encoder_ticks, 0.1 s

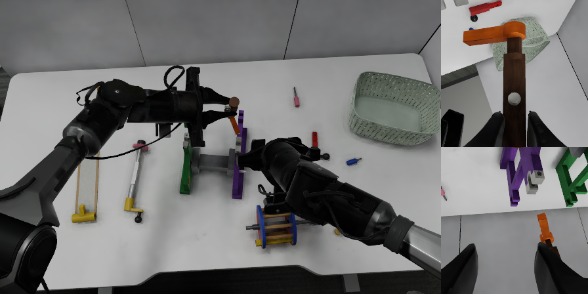R joints 50 86 -63 -39 43 -110, 313 -77 232, 67 14 -73, -9 99 11, 41. L joints -18 104 -80 -69 50 -61, 383 -5 258, 22 -85 -47, 93 3 37, 16. Camera 14 11 861, 43 0 -90, -4 -100 -2
2621,3028,1334,1605,2539,792,41,1840,3229,1132,1268,2620,1353,16

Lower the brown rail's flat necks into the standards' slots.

2665,3105,1323,1404,2497,813,40,1835,3224,1132,1246,2614,1360,0
